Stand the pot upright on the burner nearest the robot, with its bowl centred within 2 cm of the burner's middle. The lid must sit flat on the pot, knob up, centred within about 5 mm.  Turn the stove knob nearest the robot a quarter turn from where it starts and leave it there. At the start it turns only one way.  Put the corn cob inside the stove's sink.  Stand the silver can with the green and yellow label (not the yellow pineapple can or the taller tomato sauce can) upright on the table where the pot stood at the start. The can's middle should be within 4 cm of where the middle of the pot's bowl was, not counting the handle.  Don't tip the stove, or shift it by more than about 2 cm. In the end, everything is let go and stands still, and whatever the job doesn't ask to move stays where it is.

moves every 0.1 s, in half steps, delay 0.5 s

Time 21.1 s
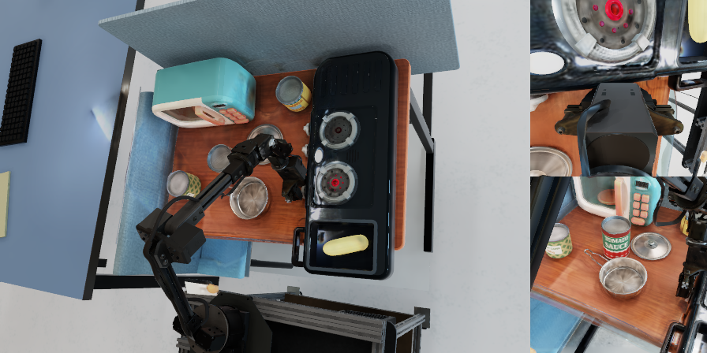C560 R410717295507592461507538592029

R503496499543502499490
R501496498543502499490
R503496499542502497490
R503496497540502496490
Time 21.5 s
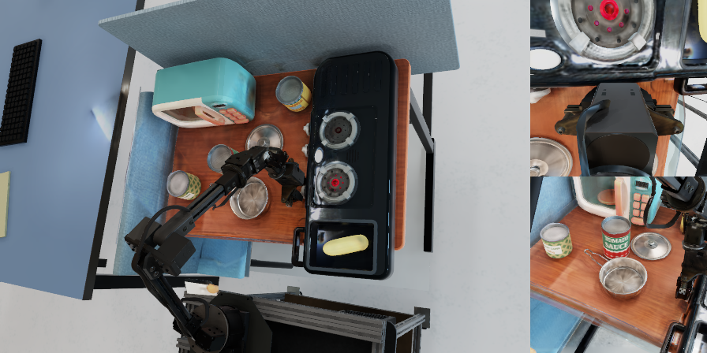C560 R410717295512597480506519598029

R506496496542504497490
R506498496524504498515
R507498494507504498515
R503498497502502501511
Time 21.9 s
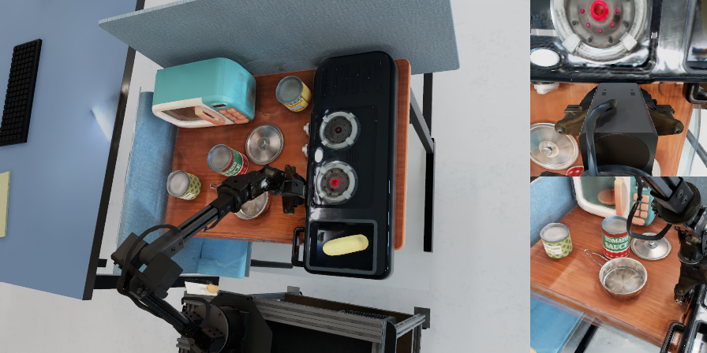C560 R410717295513599509507490599029

R503498497
R503498497
R503498497
hold
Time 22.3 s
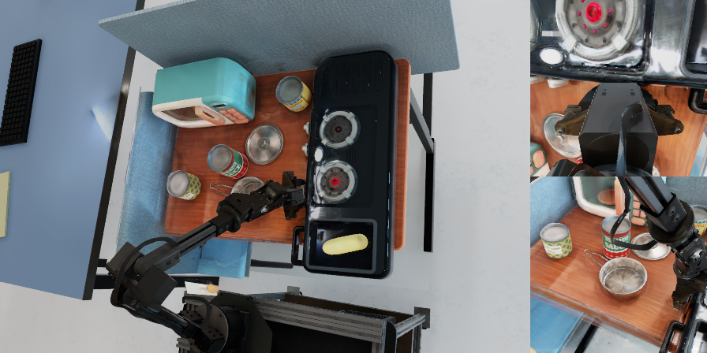C560 R410717295514594530506469595035

hold
hold
hold
hold
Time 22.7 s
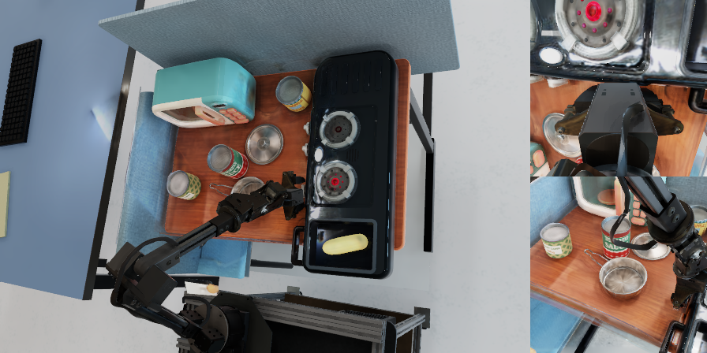C560 R410717295514594530506469595040

hold
R488478493498498499500
R475458486496498500500
R470444501495500502486
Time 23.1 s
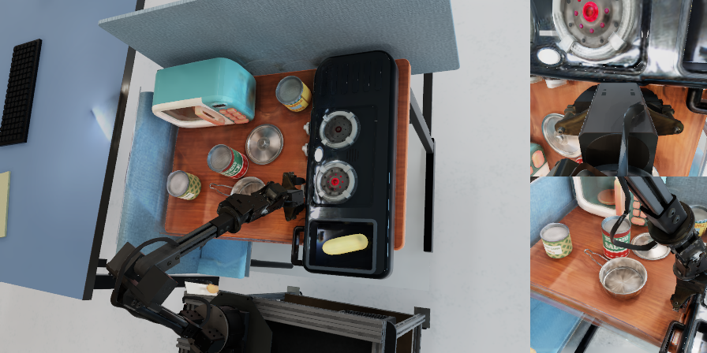C560 R410717295514594530507469595040

R468444522494504504486
R446468531486504508491
R430484538482504508500
R428496532479502509500
R430502533482500508500
R434510526484502509500
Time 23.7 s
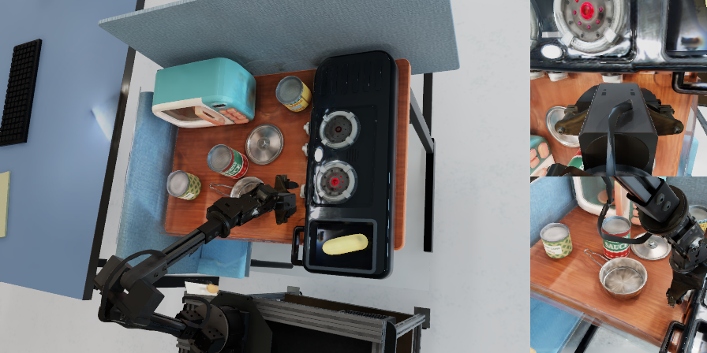C560 R407711292512596526512473596033

R442512523485502507500
R451510518487502506500
R463508514490500505500
R470510510492500503500
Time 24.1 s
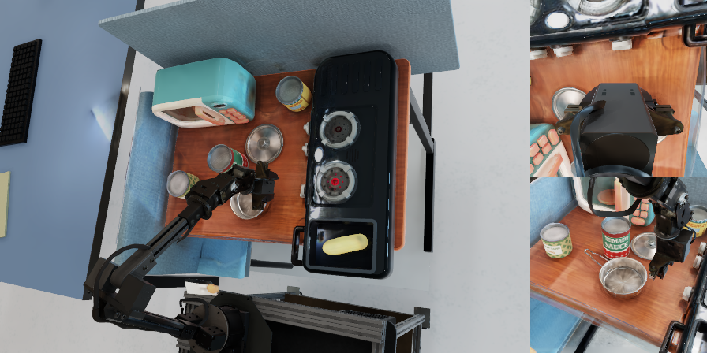C560 R397706298507599515520484597029

R477514509492502503500
R478516507492502503500
R480514507493502502500
R479512505492502503500
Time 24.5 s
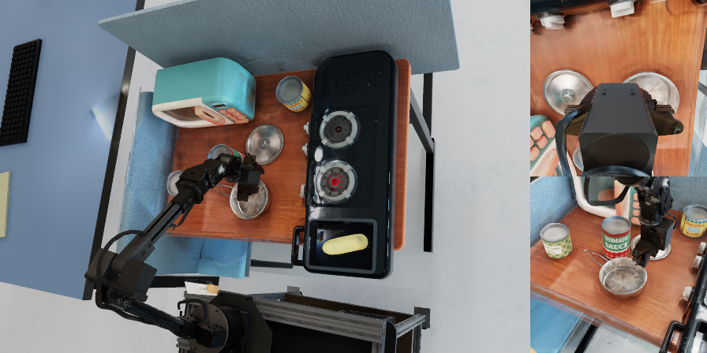C560 R388708302503600507523493597029

R478512507492502503500
R480512507493502502500
R486510503
R489504502
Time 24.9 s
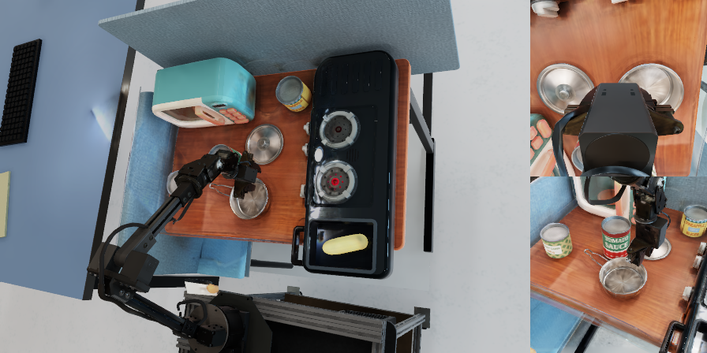C560 R385710303501600504525496597029

R491502501
R492502499
R494502500
R494502500
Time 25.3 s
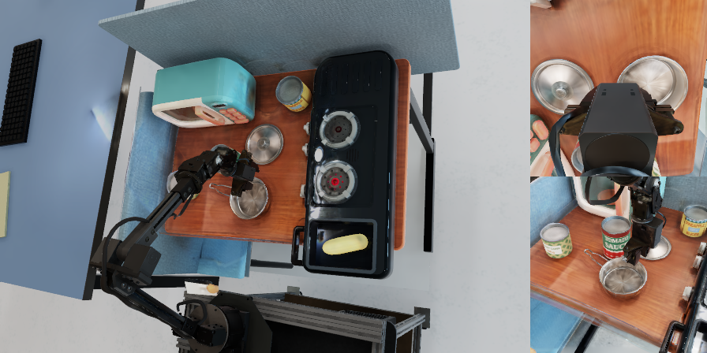C560 R383711304500600500526500597029

R495502502
hold
hold
hold
hold
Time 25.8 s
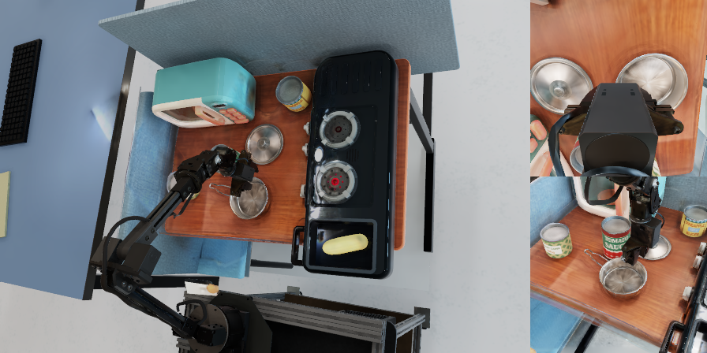C560 R382712304500600500526500597029

R500512500
R499522497
R498526495
R499522497
R499518497
R499518497
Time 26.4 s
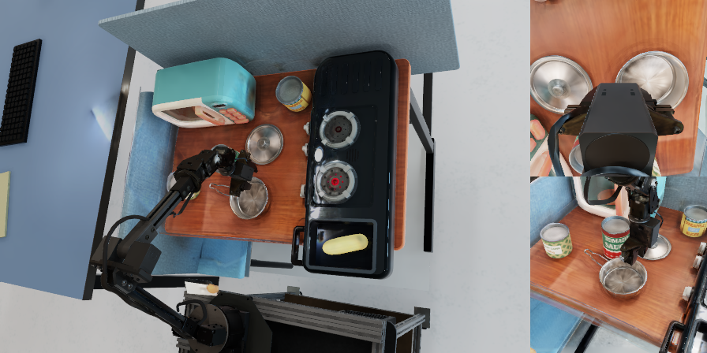C560 R382712304500600499526501597029

R499520497502498501500
R499520497
R500516496
R499508497500498500472
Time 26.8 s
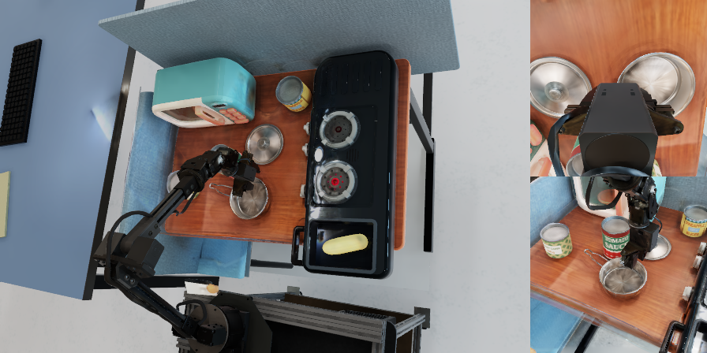C560 R382715304500600499526501597029

R499506497500498500471
R501504498500498500484
R499502497500498500493
R498502499502498501493
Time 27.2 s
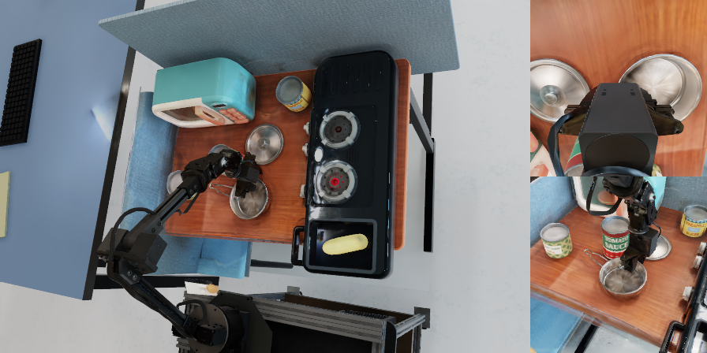C560 R382718304500600500526500597029

R501504498502500501493
hold
hold
hold
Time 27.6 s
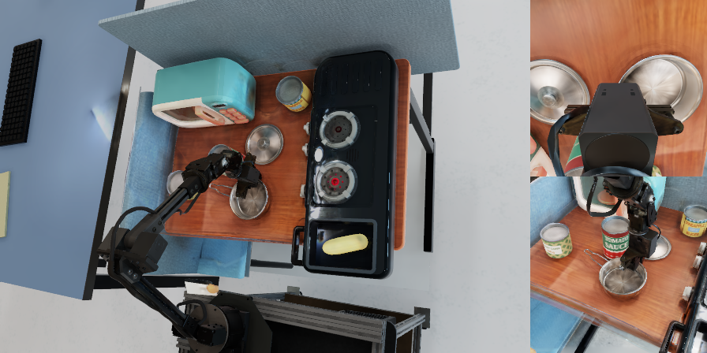C560 R381719304500600499526501597009

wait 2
R507470505501504498493
R516436508503506499493
R515426506
R510420508
R510444508505502498493
R510470508
R509482504
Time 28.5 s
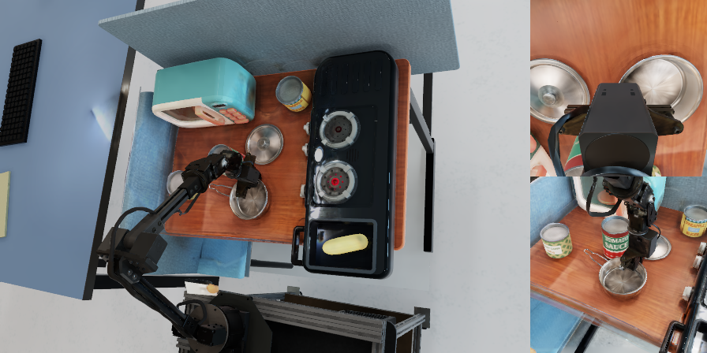C560 R381718304500600499526501597009

R509482504
R509484504
R509484504
R507486503
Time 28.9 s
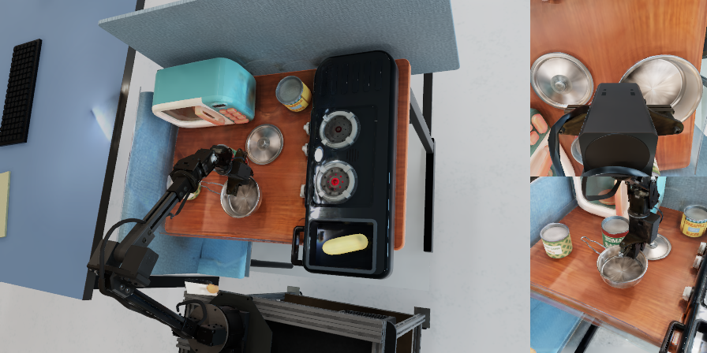C560 R381709304499600499525501597009

R503492503
R501496503
hold
hold
R522484500501488498493
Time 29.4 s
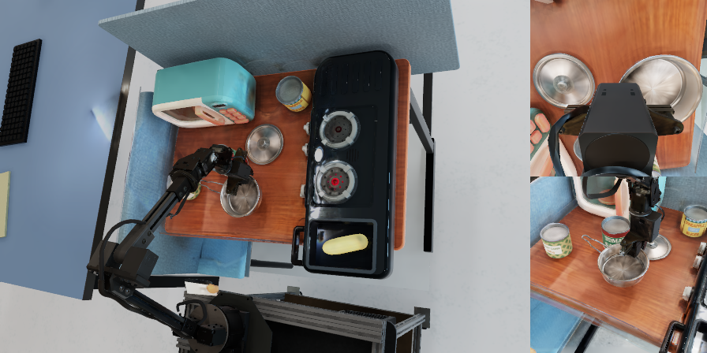C560 R382708304499600500526500597009

R542470501499474497493
R565474503498468499493
R578484502498470499493
R561496497498482499493
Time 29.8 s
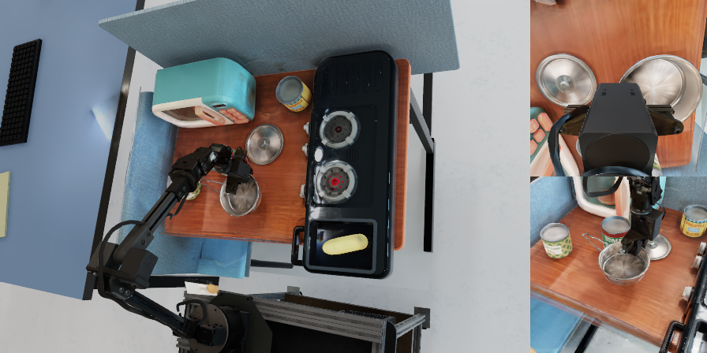C560 R382708305499600500527500596009

R561500497498484499493
R569502498496474500493
R559502501496480499493
R563506498496482499493
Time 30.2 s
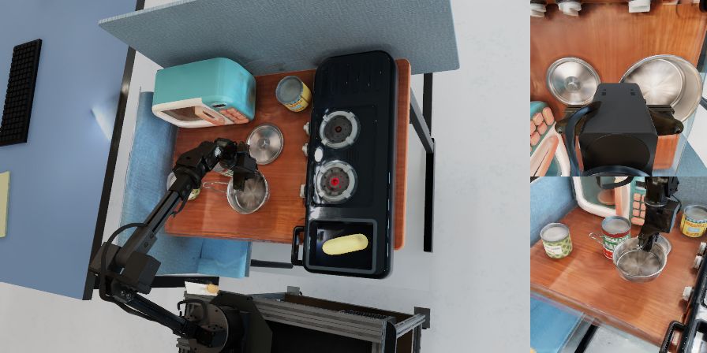C560 R389702306499600501509499600009

R569506498496472500493
R558506501497478501493
R563510496498482499493
R565512497497476501493
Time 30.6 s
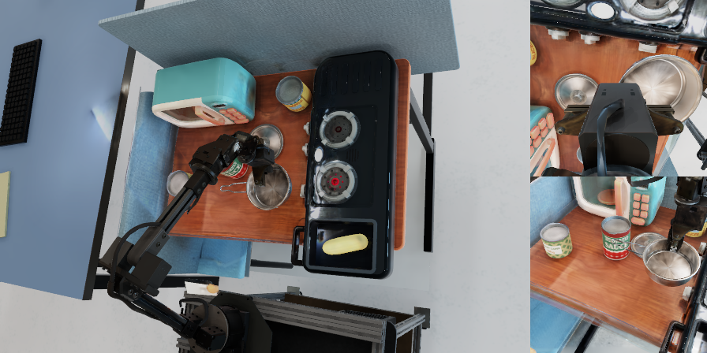C560 R401700306499600501494498600009

R558512499497480501493
R549520495496484500493
R540526496496482500493
R532526499497484501493
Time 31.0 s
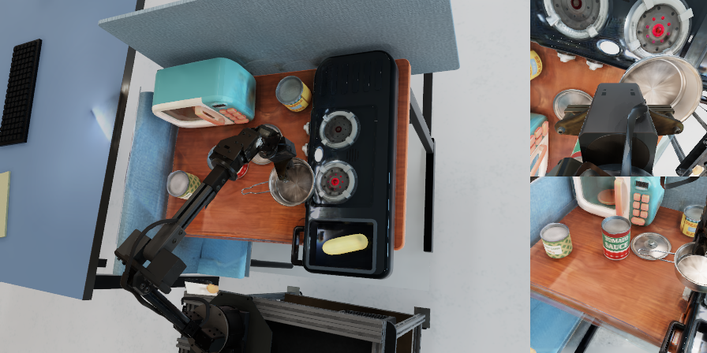C560 R412699307500600501478498598009

R524524498497488501493
R512524496497492501493
R504526495
R499526497
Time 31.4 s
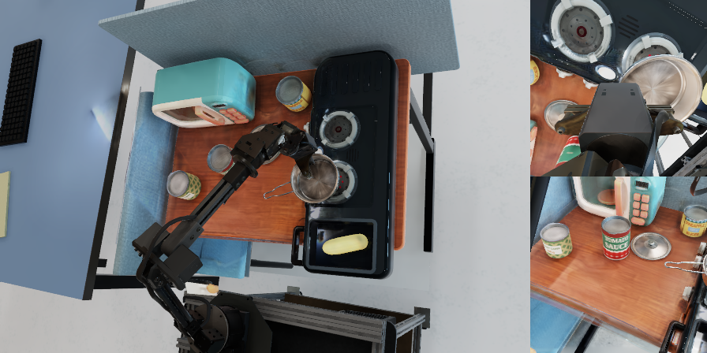C560 R422700308500600502465498593009

R496528499
R496526499499498502493
R495528496
R495524496
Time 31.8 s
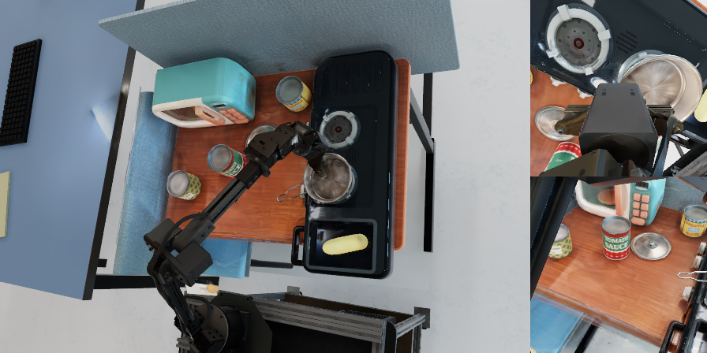C560 R426702308499600501459499591009

R497516497497496501515
R496514499497496501515
R498512499499498502512
R498512499
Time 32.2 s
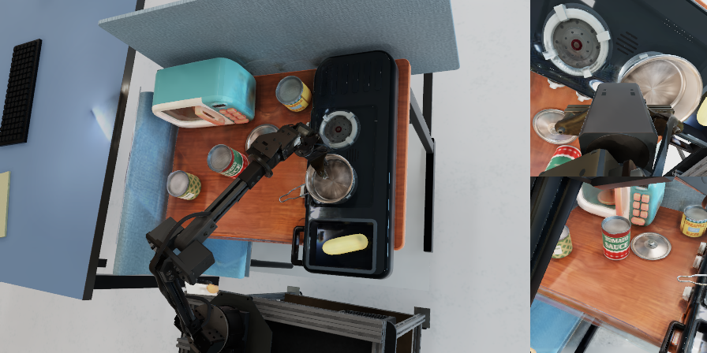C560 R427704308500600501459498591009

R496512499
R499510497
R499508497
R498504499
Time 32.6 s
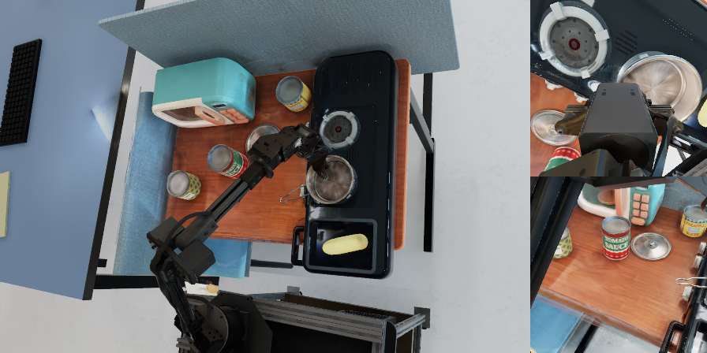C560 R427705307499600501459499591020

hold
hold
hold
R503462503501502498500
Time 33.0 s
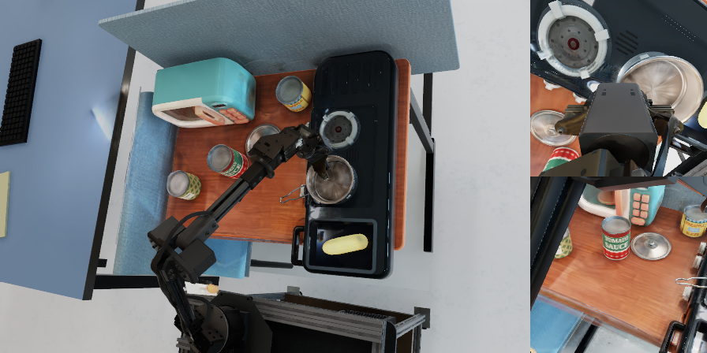C560 R426706307499600501458499591020

R507424505501502496500
R489428511501500496509
R476436523507498494509
R450472524503500499506
R433498530
R430504533
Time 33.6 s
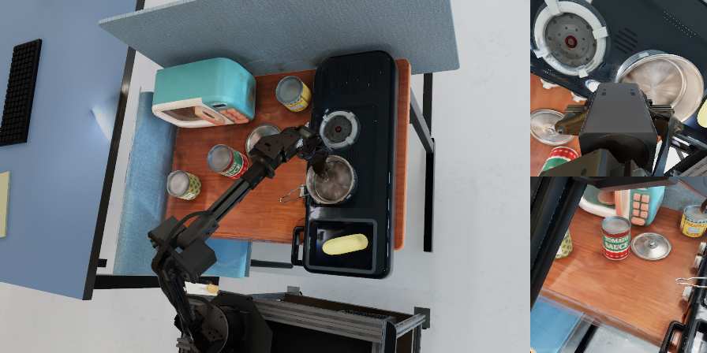C560 R426705307498600499458500591020

R425514534
R423520533502496501500
R424524531499496502500
R423524533
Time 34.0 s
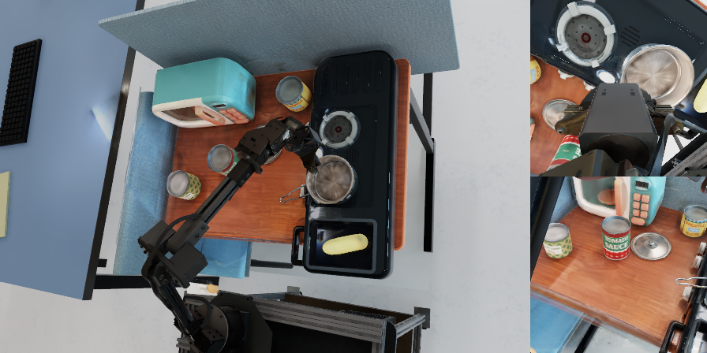C560 R423698309499600501460499592028

R421524534
R424528531
R426526532
R433524535503498499500
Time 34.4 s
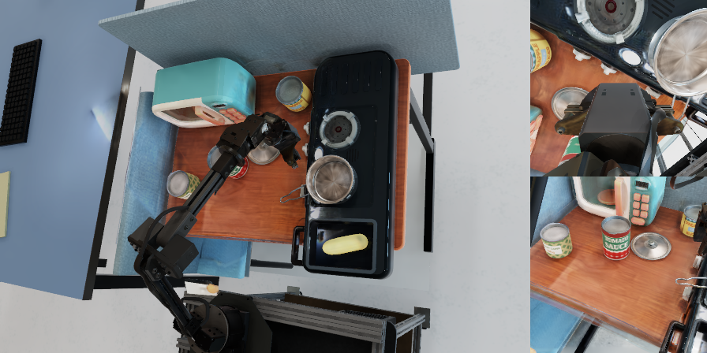C560 R411701314499600500459499591028

R441522531
R453512529
R467504520
R473510513
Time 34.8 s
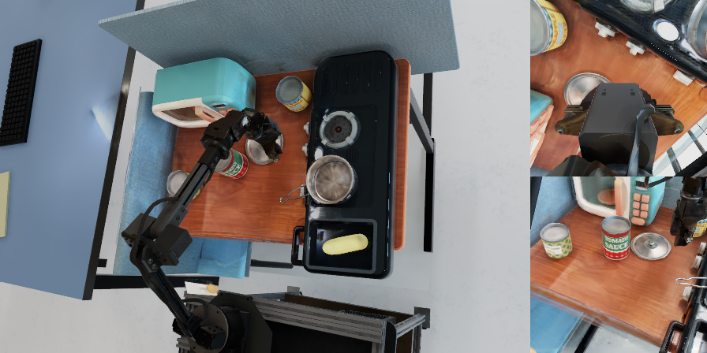C560 R399706319499600500459500591028

R478512513
R478512513
R478508513
R481508512
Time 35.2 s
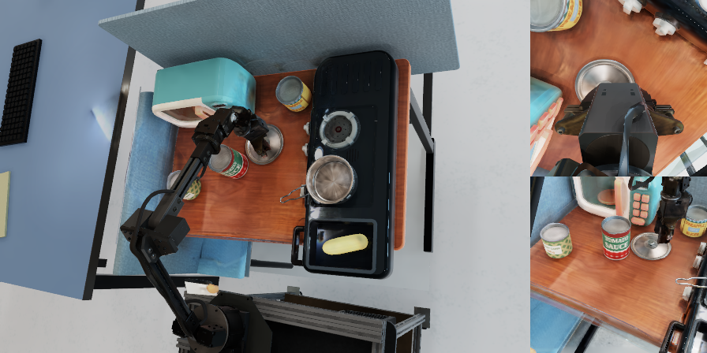C560 R391710324499600500458500591028

R479508511
R479508509
R482506508
R486500510
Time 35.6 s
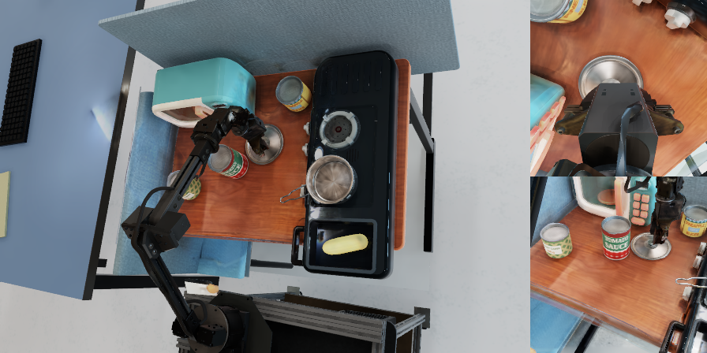C560 R388713325499600500458500591028

R489498507
R491496507
R492496505
R492498505
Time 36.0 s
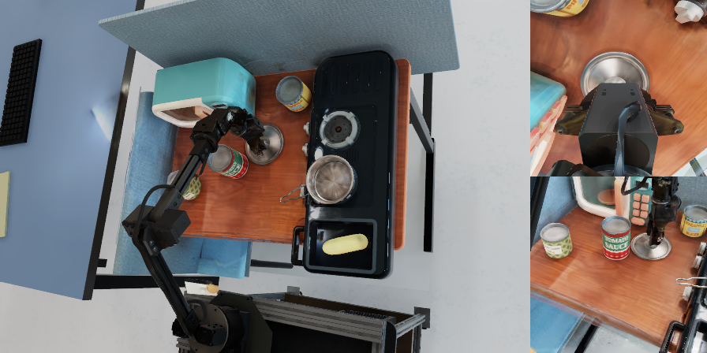C560 R386715326499600500458500591028

R492496505
R493496506
R497496503
R497498503
hold
